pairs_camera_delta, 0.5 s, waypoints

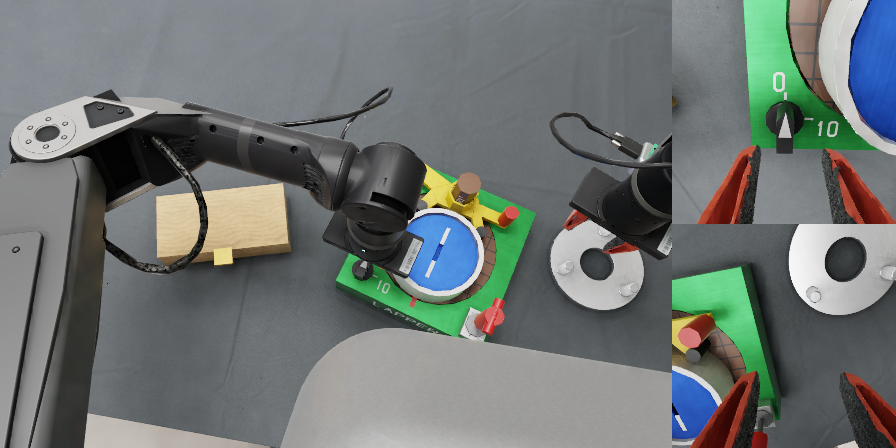R 302 14 635, 0 31 95, 81 55 -18, 46. L 41 45 694, 1 32 95, 90 41 -15, 33. Camera 787, 0 -32 -95

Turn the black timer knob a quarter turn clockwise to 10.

R: position x=+43 y=+21 z=-3 rotation rx=-0.1 ry=-2.6 rz=-8.2 grip=+1 | L: position x=+0 y=+0 z=+0 grip=-1
